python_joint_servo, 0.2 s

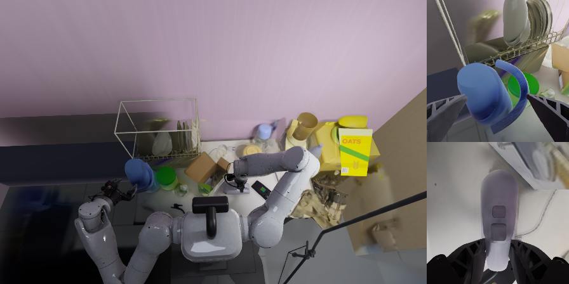R joints 33 -55 -64 -122 70 37 16, 300 -178 98, 0 -1 -100, 100 -3 0, 27. L joints 139 -61 -168 -130 -28 46 -69, 257 405 302, 76 -29 -58, -38 -92 -3, 79. Camera -144 -5 1381, 50 -2 -87, -4 -100 0
right.servo_j([0.583, -0.964, -1.114, -2.133, 1.216, 0.649, 0.286])
right.gripper.move(0.027)
left.servo_j([2.427, -1.063, -2.926, -2.266, -0.497, 0.797, -1.204])
left.gripper.move(0.079)

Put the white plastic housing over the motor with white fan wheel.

right.servo_j([0.558, -0.972, -1.107, -2.121, 1.223, 0.648, 0.271])
right.gripper.move(0.000)
